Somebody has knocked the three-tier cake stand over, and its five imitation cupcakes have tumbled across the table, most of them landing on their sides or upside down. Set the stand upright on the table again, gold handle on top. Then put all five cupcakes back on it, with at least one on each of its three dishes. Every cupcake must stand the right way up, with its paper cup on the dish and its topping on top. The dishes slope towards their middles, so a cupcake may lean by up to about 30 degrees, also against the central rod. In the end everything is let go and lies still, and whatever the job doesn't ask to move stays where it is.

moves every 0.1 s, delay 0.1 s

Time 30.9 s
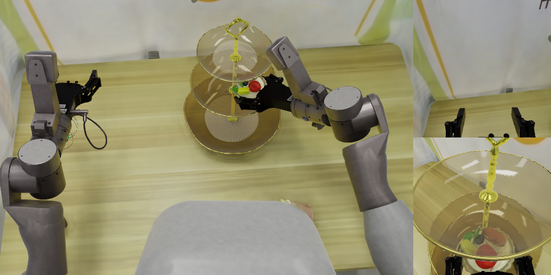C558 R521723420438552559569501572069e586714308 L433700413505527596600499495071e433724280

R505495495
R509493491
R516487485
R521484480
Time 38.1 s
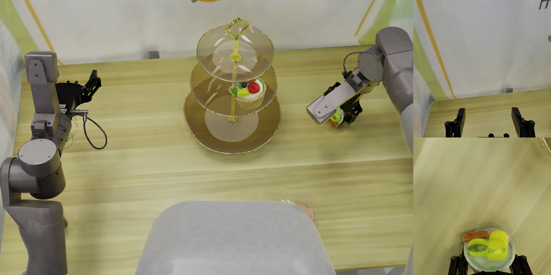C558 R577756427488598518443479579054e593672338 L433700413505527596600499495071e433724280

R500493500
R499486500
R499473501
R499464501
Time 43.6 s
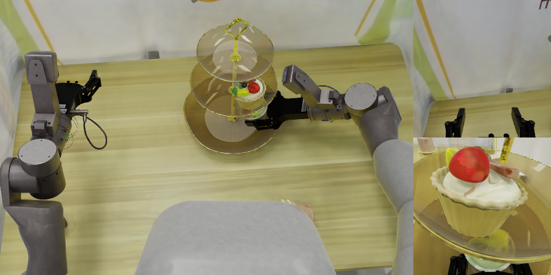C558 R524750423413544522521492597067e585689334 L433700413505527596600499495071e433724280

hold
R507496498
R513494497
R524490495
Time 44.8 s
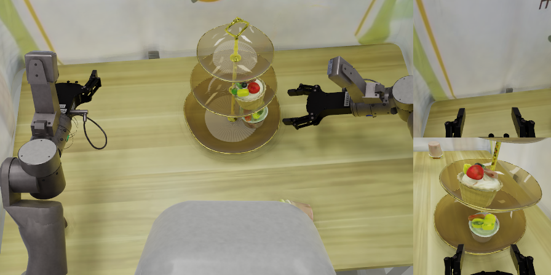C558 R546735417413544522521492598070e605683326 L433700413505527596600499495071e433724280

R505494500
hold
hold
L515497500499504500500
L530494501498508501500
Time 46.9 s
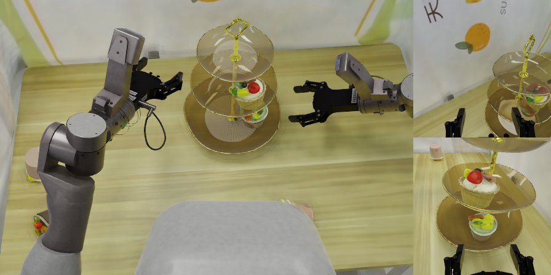C558 R547733417413544522521492597070e607681325 L482693409545536582587502451071e428718295

L523498493499507502500e488492510
L519501492500507504500
L528502487500510504500
L534502483499512504500
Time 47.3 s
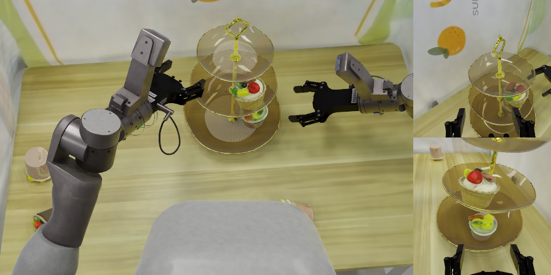C558 R547733417413544522521492597070e607681325 L493693405553538575580505441071e425715299

L521501490499508503500
L518504488499508504500
L524508483499510505500
L529509479499511506500
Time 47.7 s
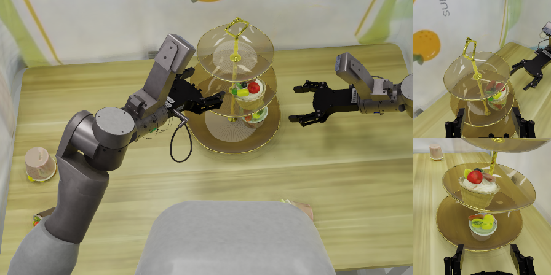C558 R547733417413544522521492597070e607681325 L503695399561543567571508430071e422712302

L526510478500512506500e485487510
L525512476500512507500e483484511
L520514479500510508500
L521515477499510508500
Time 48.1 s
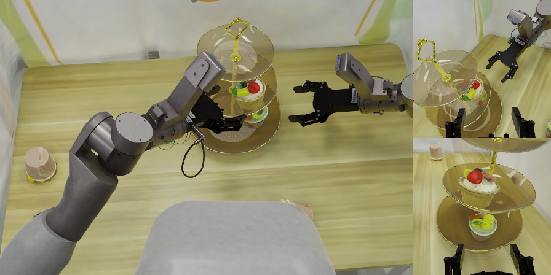C558 R547733417413544522521492597070e607681325 L513699390566549557559513420071e418708306

L519519476499511509500
L518518477499510509500
L516519478499509509500
L517522477498509510500e496484515
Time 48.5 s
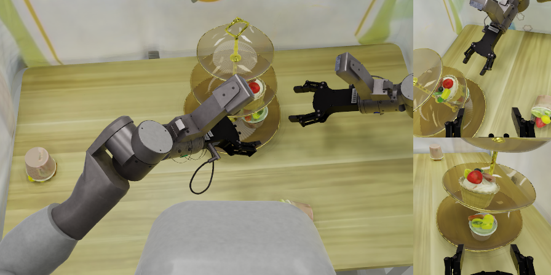C558 R547733417413544522521492597070e607681325 L521707381567558546545517412071e416703310

L516522478498509510500e497482516
L514523480499508511500
L515525479498508511500
L515522480498508510500
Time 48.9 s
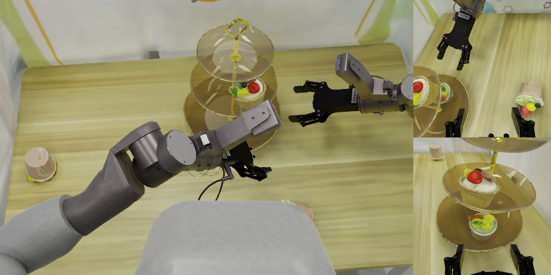C558 R547733417413544522521492597070e607681325 L527716372563569536532520407071e417697316

L515522482498508511500
L516525481497508513500
L512521486498507511500
L511520489498506511500
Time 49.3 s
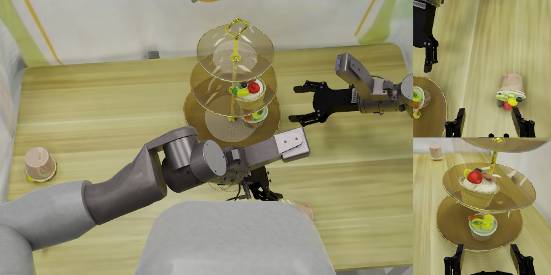C558 R547733417413544522521492597070e607681325 L533726364555579526518519404071e422688325

L512520488497506511500
L512518489498506511500
L506511495499503507500
L505509497499503506500
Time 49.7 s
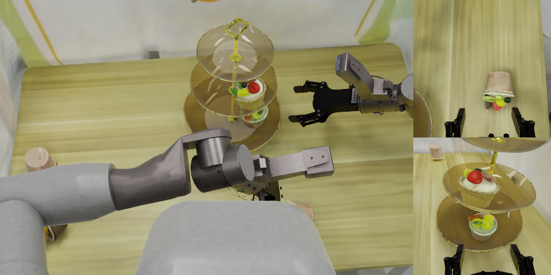C558 R547733417413544522521492597070e607681325 L538732359547586519509517402071e428679332

L505510496499503506500e513480510
L506509495499503505500e514478510
L504507498500502504500
L503506499499501504500
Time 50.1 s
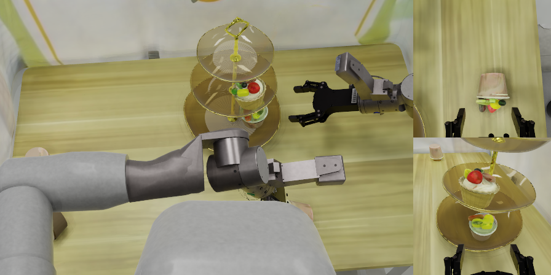C558 R547733417413544522521492597070e607681325 L540736357542590516505515401071e433672335

L503506497498501504500e511482506
L504505497499502503500e511478506
L502505500501502504500
L501504499500501503500
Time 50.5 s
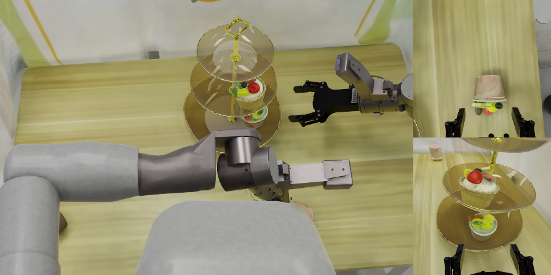C558 R547733417413544522521492597070e607681325 L541738356538592513502513401071e437667337

L501502499e505488502
Le502489502
L499500503
hold
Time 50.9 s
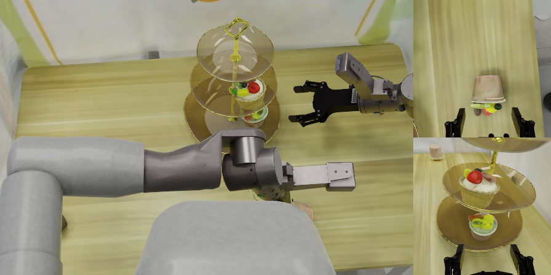C558 R547733417413544522521492597070e607681325 L541739356537592512502513401071e439665337

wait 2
L503508501
L507517501
L508524501
L509526501e514499501
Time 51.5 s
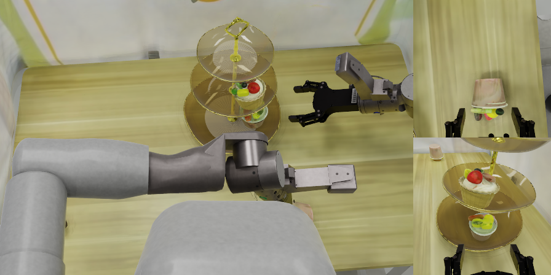C558 R547733417413544522521492597070e607681325 L543744357537592513502513401071e441666337

L508525501e514497501
L506522504
L505517503
L504513500
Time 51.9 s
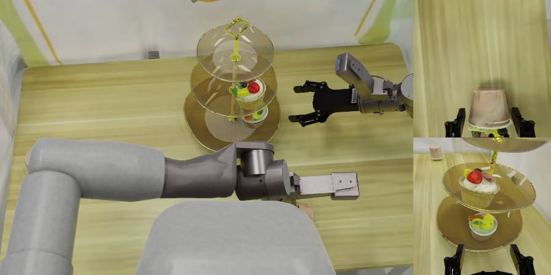C558 R547733417413544522521492597070e607681325 L547752357537592513502513401071e446666337

L503509500
L502507500
L501504500500500500460
L500502499500500500460
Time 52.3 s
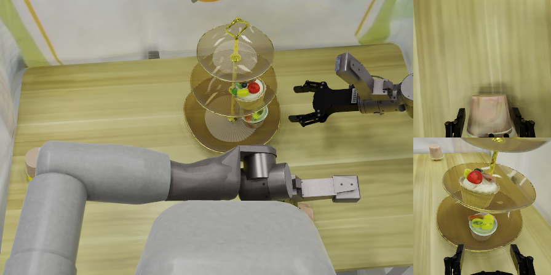C558 R547733417413544522521492597070e607681325 L547755358537592513502513401060e447668337

L500501499500500500460
L500500499500500500460
L500500499500500500460
L500500499500501500460
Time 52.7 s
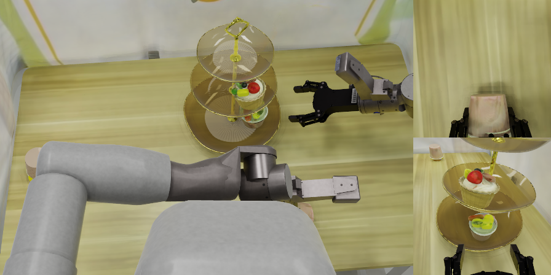C558 R547733417413544522521492597070e607681325 L547755358537592513502514401055e447668337

L500493499
L500485499
L500473499
L500465500
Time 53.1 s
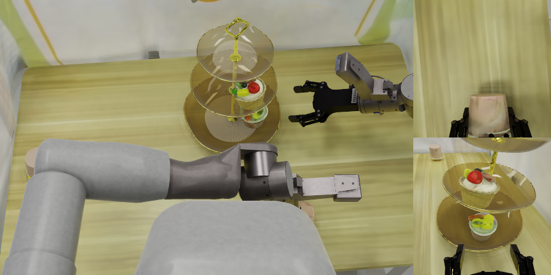C558 R547733417413544522521492597070e607681325 L547750357536592513501513401055e447665337

L501475501e498482502
L501490501e500489501
hold
hold
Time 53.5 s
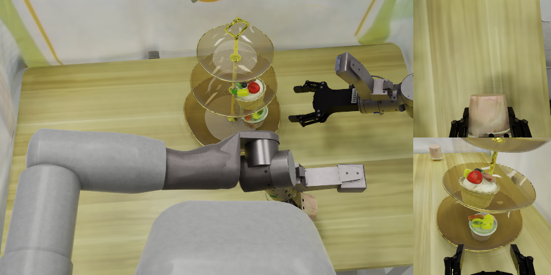C558 R547733417413544522521492597070e607681325 L547744358537592513501514401055e446660338

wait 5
L496494505503504502490
L491488511507508504490
L486481517510512505490
L483479519511514506490
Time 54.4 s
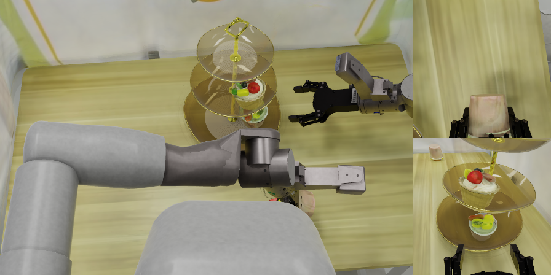C558 R547733417413544522521492597070e607681325 L545740360534593515490520403055e446653338

L481476522513514507490
L481475522513514507490
L482473520513514507490
L482472521513513508490
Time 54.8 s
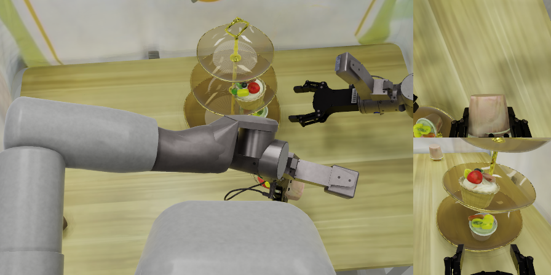C558 R547733417413544522521492597070e607681325 L538730368530592525467534412055e444638336

L483471519513513508490
L484470520513514507490e490475491
L485469519512514507490e487479491
L486468517512513506490
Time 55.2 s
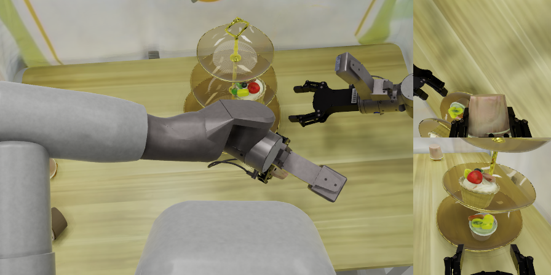C558 R547733417413544522521492597070e607681325 L532719375526590535447543427055e442625332

L488467518513513507490
L487467518513513508490
L488467519513513507490
L488467519513513507490e488485489
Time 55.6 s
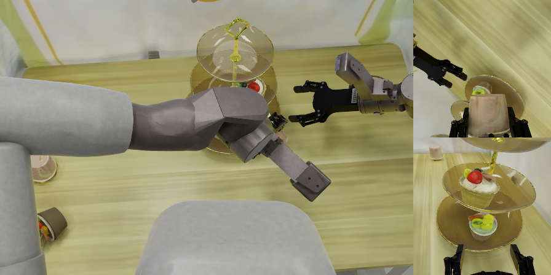C558 R547733417413544522521492597070e607681325 L528706381526586545429548448055e439616327

L488469519512512508490e488488491
L491470517512512507490
L491471518512513507490
L490473519512513508490
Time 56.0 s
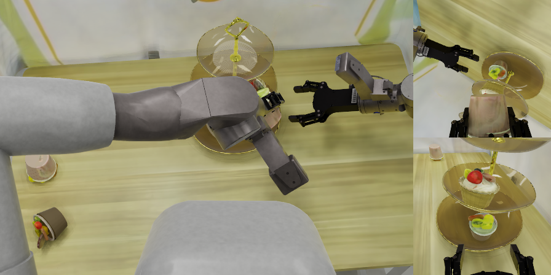C558 R547733417413544522521492597070e607681325 L524695388526580554416546472055e436611322

L490477520513512508490
L490479520513512508490e491495493
L488484519512512509490e490498496
L489487518512512508490
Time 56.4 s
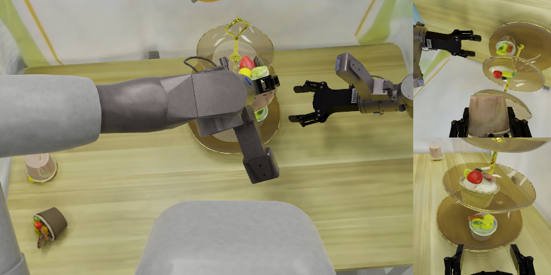C558 R547733417413544522521492597070e607681325 L521687395527573563407538496055e434607319

L489491518512512508490
L487495518511512509490
L486499519511512509490
L485501520512511509490
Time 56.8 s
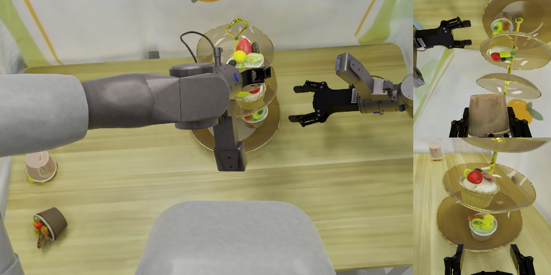C558 R547733417413544522521492597070e607681325 L517684402532565569405525520055e431606317

L484505521511511509490
L484508520511512510490e488511507
L487511524509510508490e488518512
L493514522506507505490
